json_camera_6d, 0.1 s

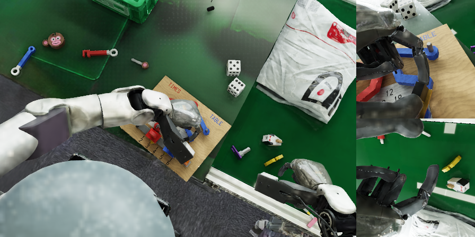R 276 174 1004, -27 40 87, 7 -90 44, 37, tips 93 96 104, 39 147 135, 15 103 70, -4 109 76, -20 104 68. L 25 64 1122, 1 61 79, -95 26 -19, 14, tips 91 -111 95, 40 -134 130, 15 -102 70, -3 -112 70, -17 -107 70. Camera 1157, 0 -27 -96
{"right": {"position": [0.276, 0.174, 1.004], "rotation": [-0.959, -0.183, -0.215, 0.073, -0.897, 0.436], "gripper": 0.037, "thumb": [0.093, 0.096, 0.104], "index": [0.039, 0.147, 0.135], "middle": [0.015, 0.103, 0.070], "ring": [-0.004, 0.109, 0.076], "little": [-0.020, 0.104, 0.068]}, "left": {"position": [0.025, 0.064, 1.122], "rotation": [0.322, 0.751, -0.577, -0.947, 0.261, -0.189], "gripper": 0.014, "thumb": [0.091, -0.111, 0.095], "index": [0.040, -0.134, 0.130], "middle": [0.015, -0.102, 0.070], "ring": [-0.003, -0.112, 0.070], "little": [-0.017, -0.107, 0.070]}}

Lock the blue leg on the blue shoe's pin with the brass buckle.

{"right": {"position": [0.276, 0.174, 1.004], "rotation": [-0.959, -0.183, -0.216, 0.073, -0.897, 0.436], "gripper": 0.041, "thumb": [0.093, 0.097, 0.104], "index": [0.039, 0.147, 0.135], "middle": [0.015, 0.103, 0.070], "ring": [-0.004, 0.109, 0.076], "little": [-0.020, 0.104, 0.068]}, "left": {"position": [0.024, 0.063, 1.122], "rotation": [0.321, 0.751, -0.577, -0.947, 0.261, -0.188], "gripper": 0.031, "thumb": [0.093, -0.107, 0.096], "index": [0.040, -0.140, 0.132], "middle": [0.015, -0.102, 0.070], "ring": [-0.003, -0.112, 0.070], "little": [-0.017, -0.107, 0.070]}}
